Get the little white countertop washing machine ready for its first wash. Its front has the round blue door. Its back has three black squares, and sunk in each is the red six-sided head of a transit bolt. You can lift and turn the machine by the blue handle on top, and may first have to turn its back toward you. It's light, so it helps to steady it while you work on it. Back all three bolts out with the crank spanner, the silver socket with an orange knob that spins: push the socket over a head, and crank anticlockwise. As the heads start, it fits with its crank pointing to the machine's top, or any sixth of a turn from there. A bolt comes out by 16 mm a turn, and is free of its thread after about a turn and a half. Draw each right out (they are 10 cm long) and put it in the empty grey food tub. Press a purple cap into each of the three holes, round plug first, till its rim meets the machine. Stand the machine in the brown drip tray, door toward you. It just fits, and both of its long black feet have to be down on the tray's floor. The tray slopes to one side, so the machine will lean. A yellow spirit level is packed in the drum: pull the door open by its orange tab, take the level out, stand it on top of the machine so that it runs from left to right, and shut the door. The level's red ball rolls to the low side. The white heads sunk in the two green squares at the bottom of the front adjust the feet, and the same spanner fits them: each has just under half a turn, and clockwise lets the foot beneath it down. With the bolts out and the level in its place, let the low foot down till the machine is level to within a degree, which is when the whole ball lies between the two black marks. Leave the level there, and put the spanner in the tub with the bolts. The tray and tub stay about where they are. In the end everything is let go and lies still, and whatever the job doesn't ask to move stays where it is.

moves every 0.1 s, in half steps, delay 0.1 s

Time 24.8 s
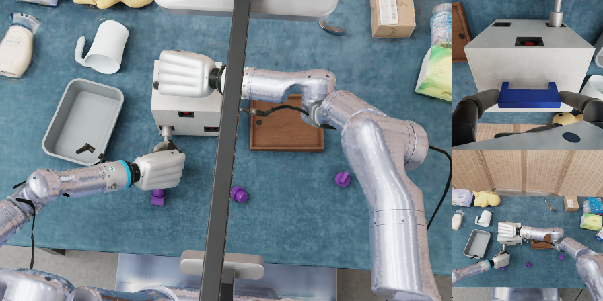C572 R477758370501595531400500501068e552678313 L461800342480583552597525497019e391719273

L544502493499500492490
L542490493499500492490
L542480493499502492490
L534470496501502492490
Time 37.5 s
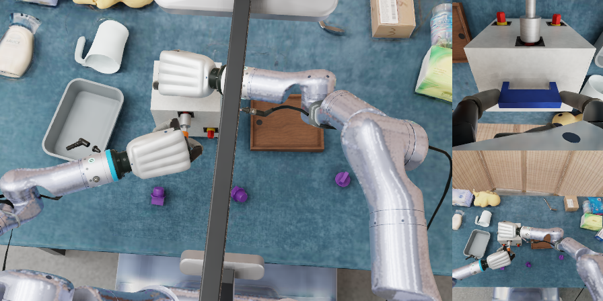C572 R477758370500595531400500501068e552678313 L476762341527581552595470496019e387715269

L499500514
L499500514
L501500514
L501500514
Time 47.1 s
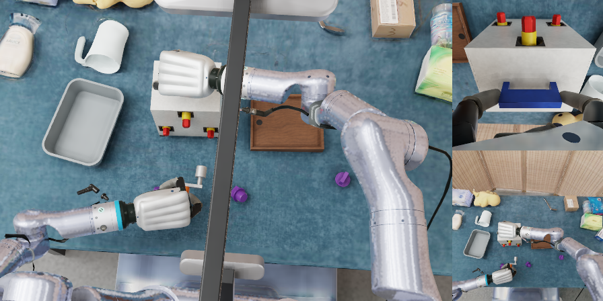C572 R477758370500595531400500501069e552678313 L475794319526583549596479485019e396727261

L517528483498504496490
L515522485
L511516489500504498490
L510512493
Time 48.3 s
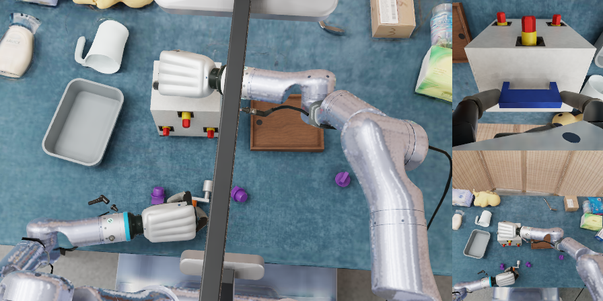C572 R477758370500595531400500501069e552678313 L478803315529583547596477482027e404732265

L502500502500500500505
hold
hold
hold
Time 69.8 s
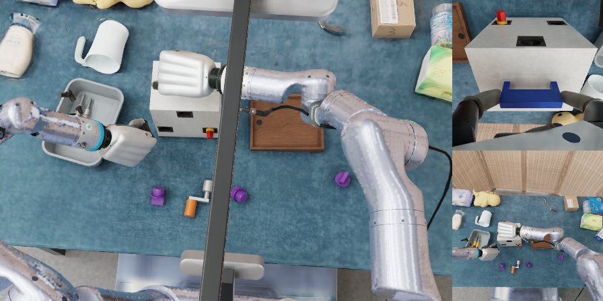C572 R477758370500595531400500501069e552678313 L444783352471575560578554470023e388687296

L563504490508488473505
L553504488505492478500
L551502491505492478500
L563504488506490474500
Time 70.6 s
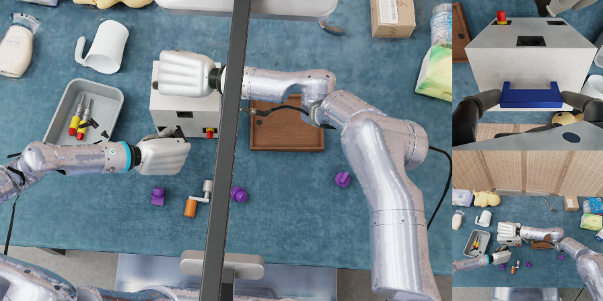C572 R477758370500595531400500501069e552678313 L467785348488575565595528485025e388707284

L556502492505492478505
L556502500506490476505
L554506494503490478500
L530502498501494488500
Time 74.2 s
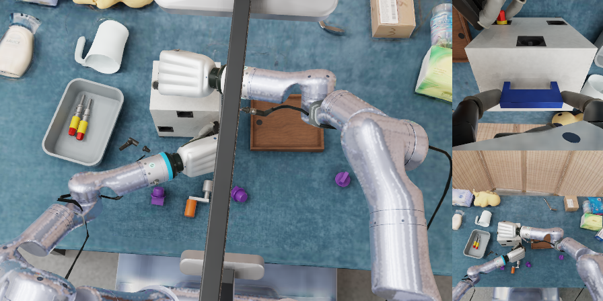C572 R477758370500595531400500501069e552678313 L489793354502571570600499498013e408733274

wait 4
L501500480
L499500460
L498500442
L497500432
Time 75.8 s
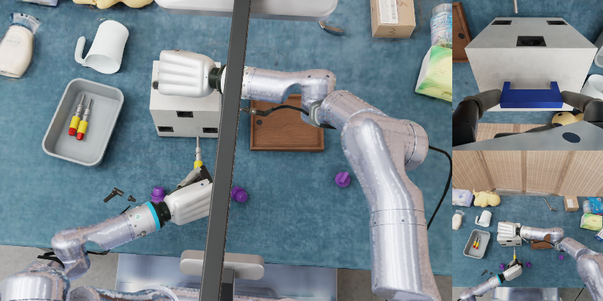C572 R477758370500595531400500501069e552678313 L479791329499572569600497506013e401730249

L428494501495482492492
L424494503496480494492
L427494515496480494492
L434490526498480494492
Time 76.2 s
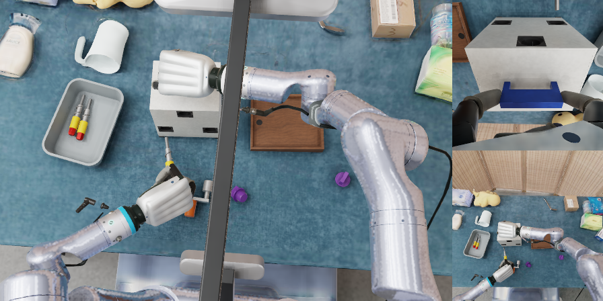C572 R477758370500595531400500501069e552678313 L465789330494575566598492519013e400727241

L434488530498480494492
L438492536496482494492
L443494546496484494492
L445492552498484494492
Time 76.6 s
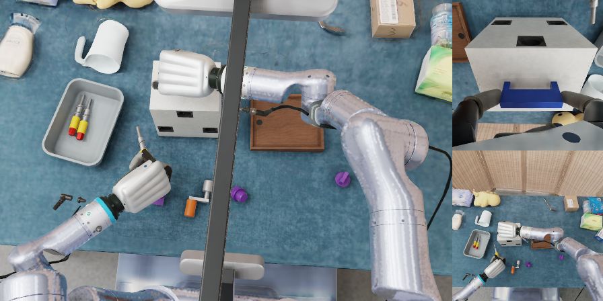C572 R477758370500595531400500501069e552678313 L453787338489577563594488531013e399726241

L447494552498484494492
L447498552496484496492
L449498553496484496492
L445498554496484496492
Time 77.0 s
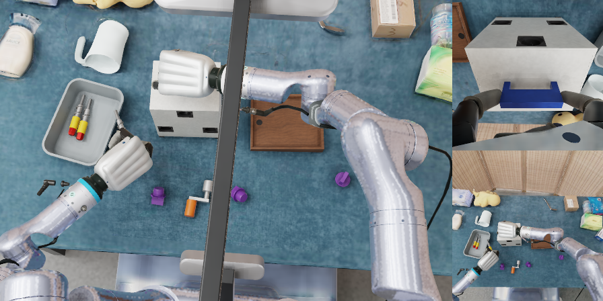C572 R477758370500595531400500501069e552678313 L443786348485578560589485542013e397726246

L443498552496484494492
L443498550496484494492
L447504544496484494492
L452510537496486496492
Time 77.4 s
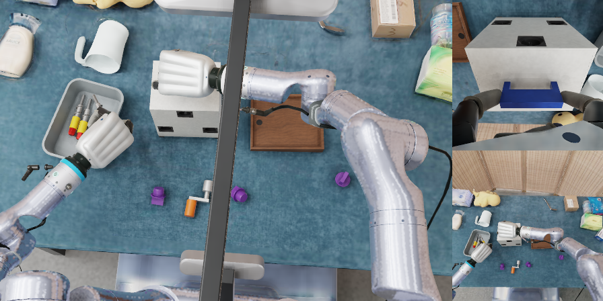C572 R477758370500595531400500501069e552678313 L432785358482581556584482552013e396727251

L462512529496488496492
L483506517498494498492
L496516506
L500526502
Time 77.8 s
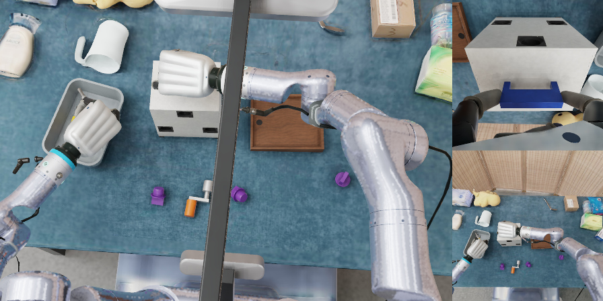C572 R477758370500595531400500501069e552678313 L427787362480582554581482556013e397727255

L500526500
L500518500
L500516500
L500516502
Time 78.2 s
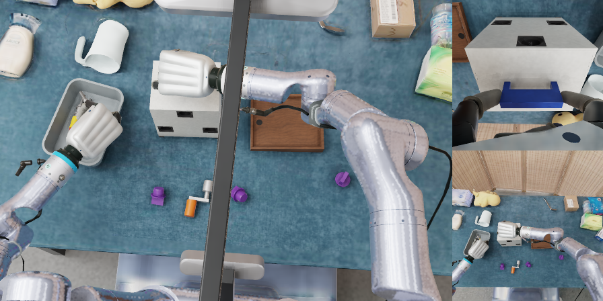C572 R477758370500595531400500501069e552678313 L427791362480582554581482556013e399729256

L502516502
L502514502
L500512500
L500508500500500498521
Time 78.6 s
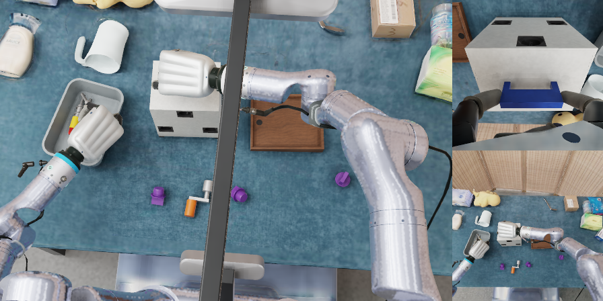C572 R477758370500595531400500501069e552678313 L427794362480582554581482556013e400730257

L500504500500498498521
L502502502500498500510
hold
hold
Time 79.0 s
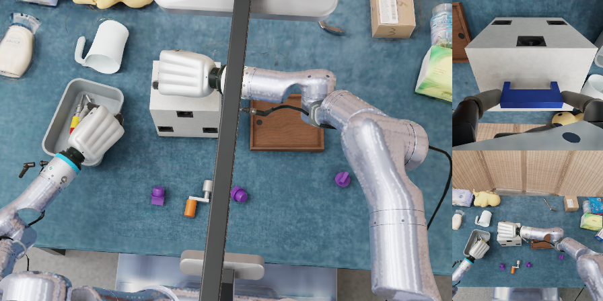C572 R477758371500595531400500501069e552678313 L427794362481582554580482557021e400731257

hold
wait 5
L500472498
L500444496
L509432485498502498500
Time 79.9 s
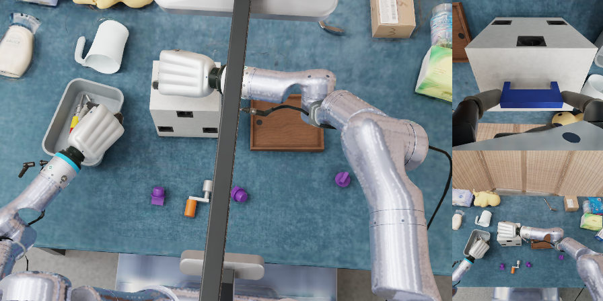C572 R477758371500595531400500501069e552678313 L428789362481582553580481557021e398728255

L518440473492502497500
L538472463485500493506
L549502459481498489506
L549512461479498487505
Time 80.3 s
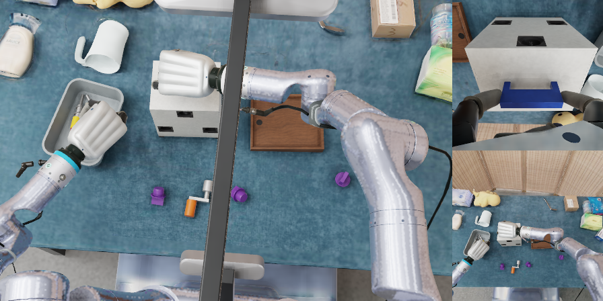C572 R477758371500595531400500501069e552678313 L435782355486588545579482559024e393723249

L550510465479498487506
L556510466479498487505
L554510468481498487500
L554508472481498487506
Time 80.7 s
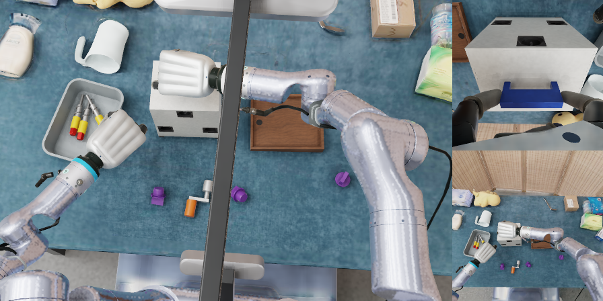C572 R477758371500595531400500501069e552678313 L446784348495595531576483563026e392722249

L562510472479498485506
L559508476481500487505
L559508476481500487506
L565508476479500487506
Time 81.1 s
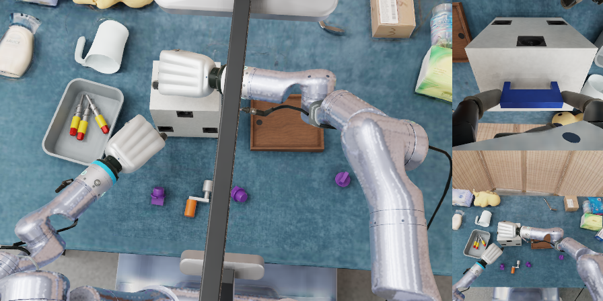C572 R477758371500595531400500501069e552678313 L457786343504598517573486567030e392722252

L561506478479500487500
L561506478479498487507
L565510476479498487507
L563508478481500487505
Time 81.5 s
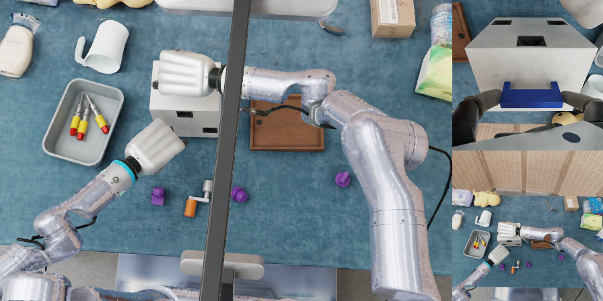C572 R477758371500595531400500501069e552678313 L470788338513599502571489570034e393724258

L563508478479500487506
L567512476477498485506
L561510478481498487500
L559516478481498487505
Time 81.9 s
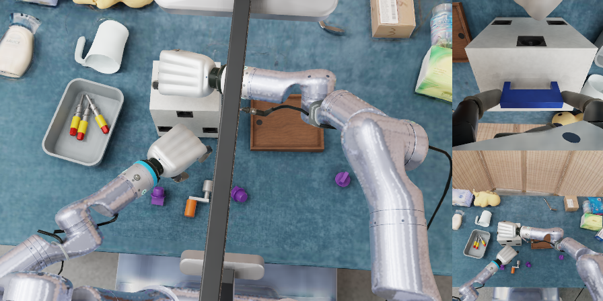C572 R477758371500595531400500501069e552678313 L482790334522597488569493572037e397727264

L561520478479498487500e522512535
L557518478479498487500e520510535
L529512490494502496500
L525512490492500495500
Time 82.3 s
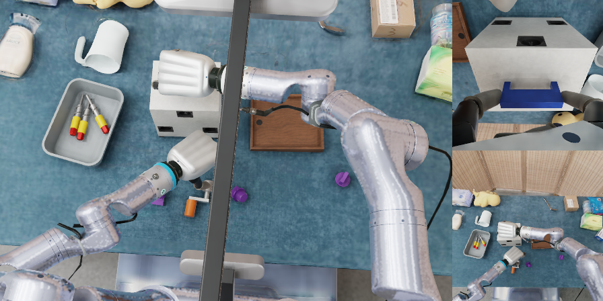C572 R477758371500595531400500501069e552678313 L492794331530592477567497574039e401730268

L527514488492500495500
L527514488491500493500
L523512490491500493500
L520510493494500496500
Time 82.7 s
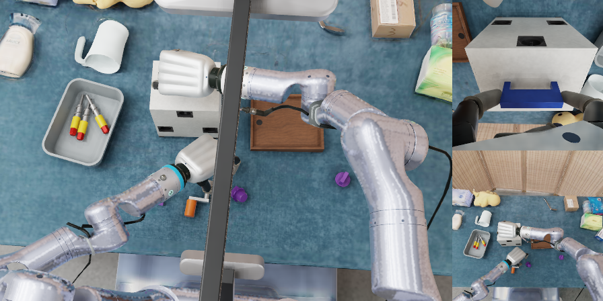C572 R477758371500595531400500501069e552678313 L496797329534589471566499575039e404732269

L518506493496502496500
L516506493496500496500
L512506493496500496500
L514504493
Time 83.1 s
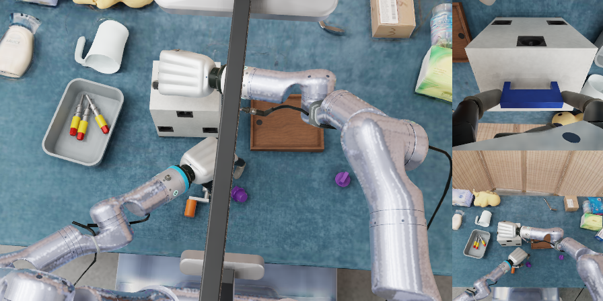C572 R477758371500595531400500501069e552678313 L499798328536588469566499575039e406733270

L512506495496500496500
L510502495
L504500498
L504498498
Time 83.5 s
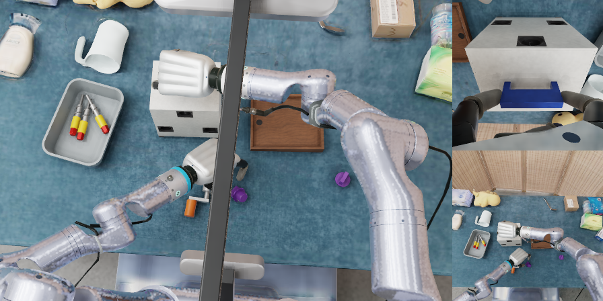C572 R477758371500595531400500501069e552678313 L500799328537587467566500575039e407733271

L504498498
L504498498
L504498498
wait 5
L504508498
L506514494
L504518494
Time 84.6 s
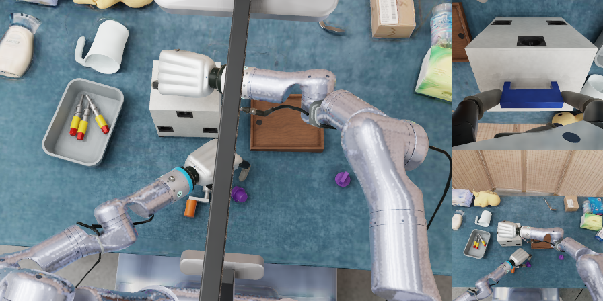C572 R477758371500595531400500501069e552678313 L502800327538586467566499575039e408734270

L504516496
L504514496
L502514496500502502500
L502514496
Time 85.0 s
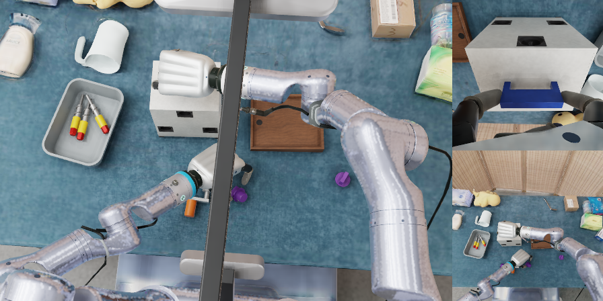C572 R477758371500595531400500501069e552678313 L503802326538586467567500575039e409735269

L502510498
L500506498500500500460
L496504500500500500460
L496504500500500502480
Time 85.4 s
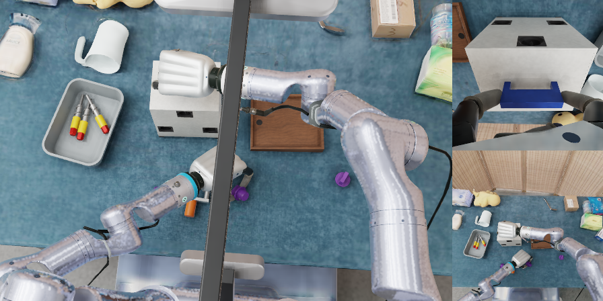C572 R477758371500595531400500501069e552678313 L503803325538586467567500574025e410736269

L496502500500500502480
L496502500500500502480
L496502500
L496502500
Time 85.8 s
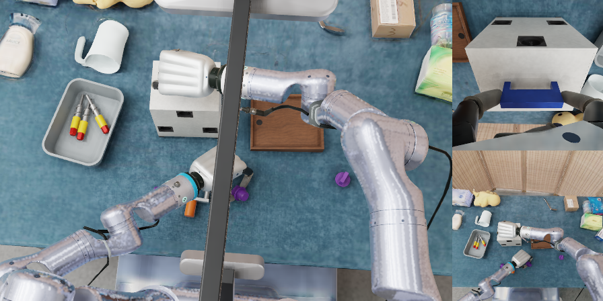C572 R477758371500595531400500501069e552678313 L503803325537587467567500574025e410735269

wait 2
L500486506506504504490
L503468510513506507490
L507470514521512511490
L507482516527516516490
L505492514529518518490
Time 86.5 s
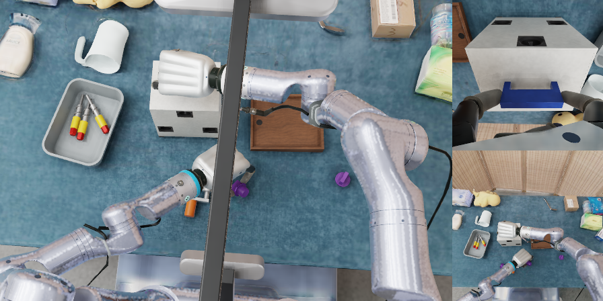C572 R477758371500595531400500501069e552678313 L503800328526594477573497568025e410735270

L511490507529520516490
L510492505527520516490
L510492505527518516490
L510492505529520516490
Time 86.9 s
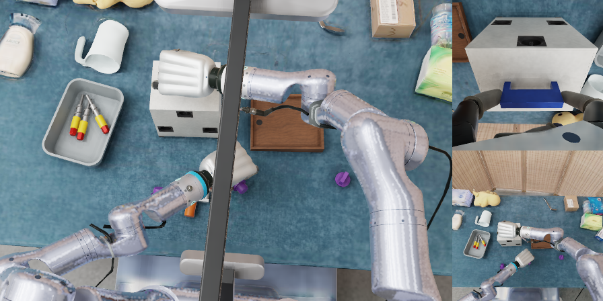C572 R477758371500595531400500501069e552678313 L503799330510599495583494556025e410735272

L510492505529520516490e503498514
L510492505527520516490e501496516
L507494510531522518490
L507496508529518516490
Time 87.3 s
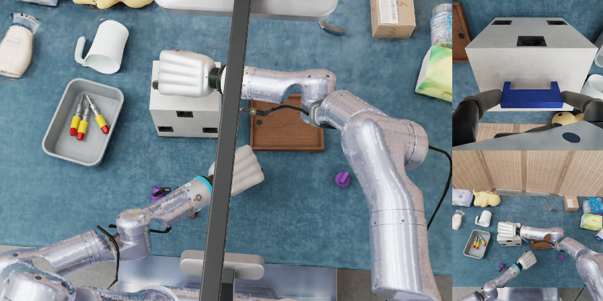C572 R477758371500595531400500501069e552678313 L504798332498599516591495542025e411735273

L509498507529518516490
L511500509525516514490e507500516
L511502511521514513490e507498522
L505500512517512511490
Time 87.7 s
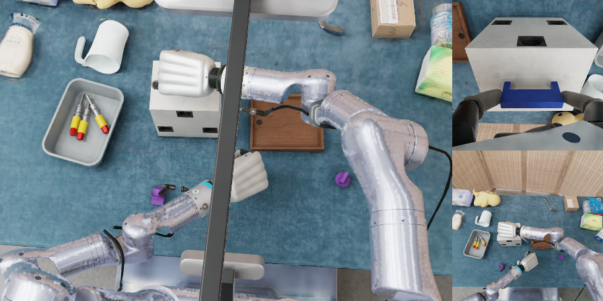C572 R477758371500595531400500501069e552678313 L506798334490593535595499531025e413736274

L502506504504504504490
L506510500
L506512500
L506512498500502500490
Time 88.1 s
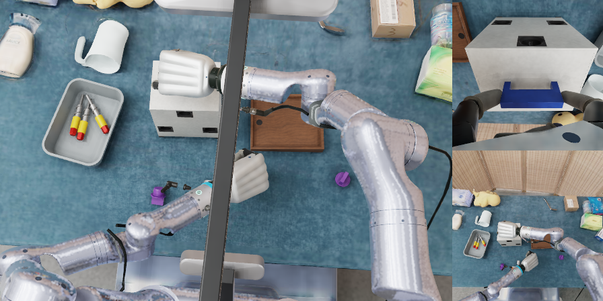C572 R477758371500595531400500501069e552678313 L506800334488592537596501529025e414736274

L504510500
L504504500500500498522
L504498498500500498522
L504498498500500500516
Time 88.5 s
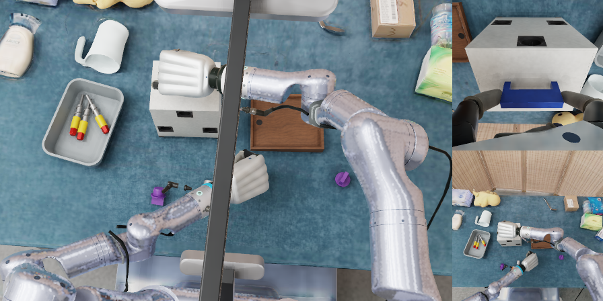C572 R477758371500595531400500501069e552678313 L506801335488592538596501528033e415737273

L504498498500500500505
hold
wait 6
L504472494
L505444488
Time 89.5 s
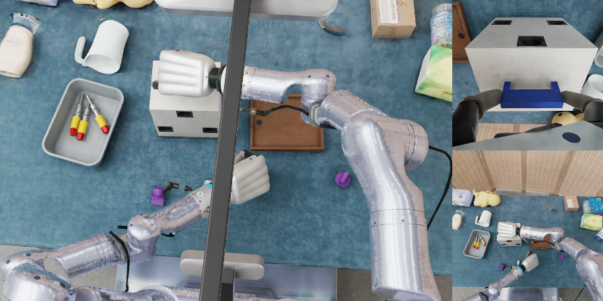C572 R477758371500595531400500501069e552678313 L506799334488592538596501529034e414735276

L503452492486500495500
L500476500471498492500
L493486515467498492505e482438587
L489488519467500490505e483434579
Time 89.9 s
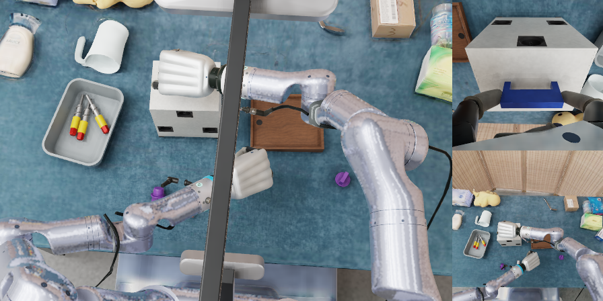C572 R477758371500595531400500501069e552678313 L508792332494598520595500530035e410727289

L489496521469500490506
L493504515467500490505
L499508510475500492500
L497510512486500495500
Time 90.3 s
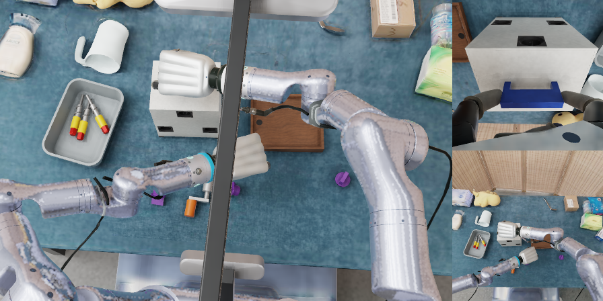C572 R477758371500595531400500501069e552678313 L506792335501600498595500530038e409718299

L498512506486500497500
L499510508486500497500
L499510508488500495500
L496508506494500496500
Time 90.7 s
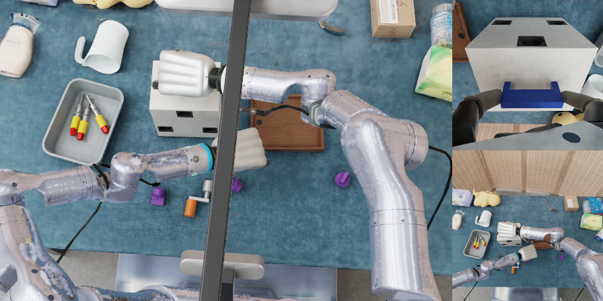C572 R477758371500595531400500501069e552678313 L506795336504599488595500530038e410716302

L500502504
hold
hold
hold
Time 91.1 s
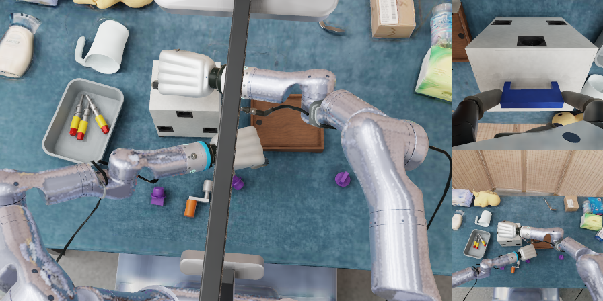C572 R477758371500595531400500501069e552678313 L506795336505599487595499530038e410716302

hold
hold
hold
hold
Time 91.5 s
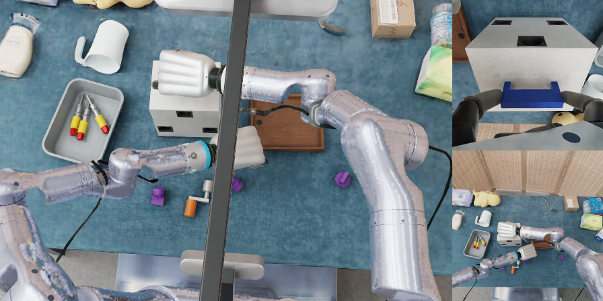C572 R477758371500595531400500501069e552678313 L506795336505599487595499530038e410717301

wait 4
L501490488496488500500
L504482476490478501500
L502482476488470499496
L495486484488464499500
L487492489488462497493
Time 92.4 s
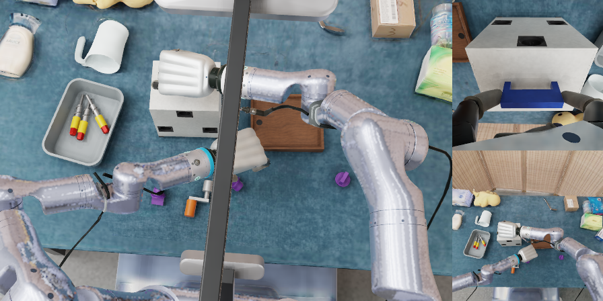C572 R477758371500595531400500501069e552678313 L507792332509598481587502549038e408720297

L481498491488462497494
L476506498488460499492
L478510499488462499494
L486508501492478499500e505514484
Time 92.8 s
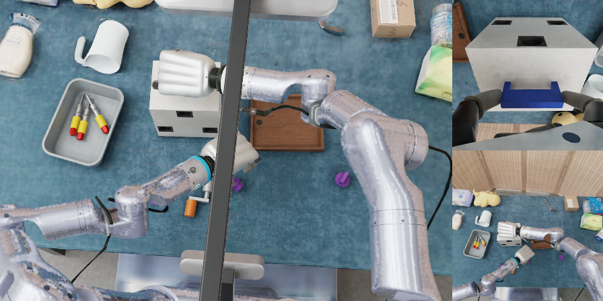C572 R477758371500595531400500501069e552678313 L503792331517596476571505570028e408726289

L490506505496486498500e500502498
L486508507498490500500
L486512507496488500500
L488512505496488500500
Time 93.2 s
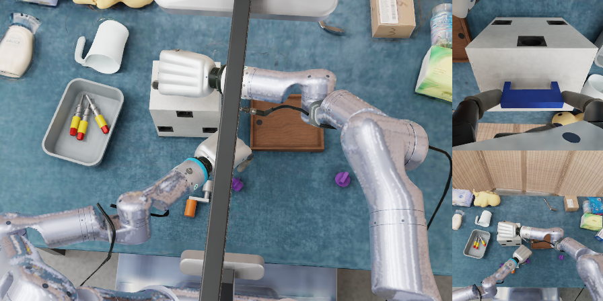C572 R477758371500595531400500501069e552678313 L501794332520594474564507576028e409728287

L488510507498490500500
L488508507496490500500e500500502
L490508505496490500500e501496508
L492504503
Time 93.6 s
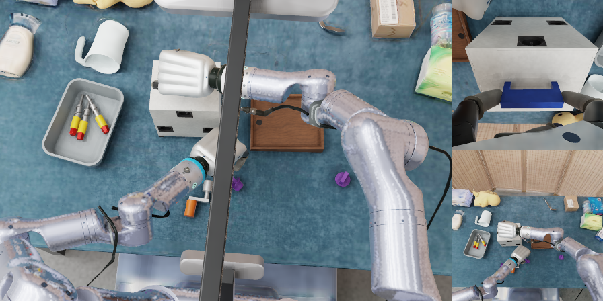C572 R477758371500595531400500501069e552678313 L500795333524593473558509581028e409729285

L492504503
L496502502
hold
hold
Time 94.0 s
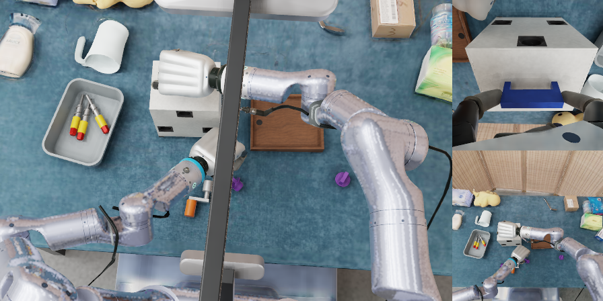C572 R477758371500595531400500501069e552678313 L499796333523594473558509581028e410729286

hold
L500510498
L502518496
L504518494
L506514494
L504514496
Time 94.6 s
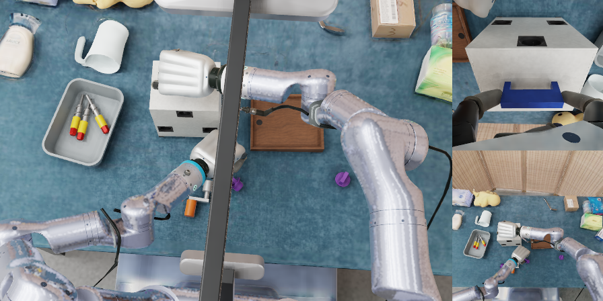C572 R477758371500595531400500501069e552678313 L500799333522594473558509581028e411730285

L506514496e505498508
L504514496e505496512
L502512498
L498508498502500502474
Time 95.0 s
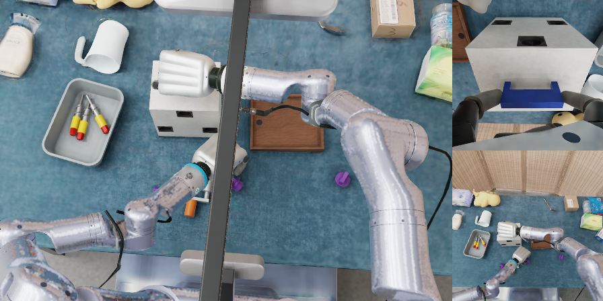C572 R477758371500595531400500501069e552678313 L500802332522594473558509581028e411731285

L502502498500500500474
hold
hold
hold
